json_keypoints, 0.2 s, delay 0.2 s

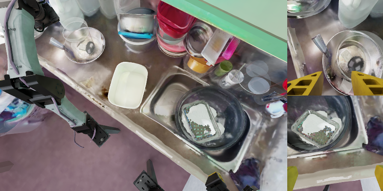R 244 -344 244, 66 0 -75, 0 -100 0, 94. L 246 621 313, 16 60 -78, 97 -23 1, 34. Camera 179 -7 776, 20 19 -96, 67 -74 -1
{"right": {"points": [164.7, -343.6, 334.3, 244.0, -286.6, 244.1, 244.0, -400.7, 244.2]}, "left": {"points": [227.1, 548.8, 407.2, 271.9, 614.9, 313.7, 219.6, 627.4, 313.0]}}

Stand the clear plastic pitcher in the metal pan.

{"right": {"points": [164.7, -343.7, 334.3, 244.0, -286.7, 244.1, 244.0, -400.9, 244.3]}, "left": {"points": [226.5, 548.1, 408.8, 272.3, 614.7, 315.9, 219.1, 627.4, 314.9]}}
